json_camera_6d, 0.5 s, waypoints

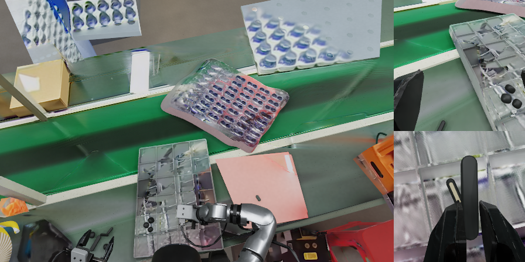R -29 339 1033, -45 36 82, 9 -89 44, 13. L -323 354 878, 26 -72 65, 97 20 -16, 80. Camera 1138, -1 -45 -90
{"right": {"position": [-0.029, 0.339, 1.033], "rotation": [-0.887, -0.270, -0.374, 0.087, -0.895, 0.438], "gripper": 0.013}, "left": {"position": [-0.323, 0.354, 0.878], "rotation": [0.020, -0.667, -0.744, 0.966, 0.204, -0.157], "gripper": 0.080}}

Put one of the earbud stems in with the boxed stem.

{"right": {"position": [-0.029, 0.337, 1.046], "rotation": [-0.892, -0.185, -0.412, -0.021, -0.894, 0.447], "gripper": 0.000}, "left": {"position": [-0.323, 0.353, 0.878], "rotation": [0.020, -0.667, -0.745, 0.966, 0.205, -0.157], "gripper": 0.080}}
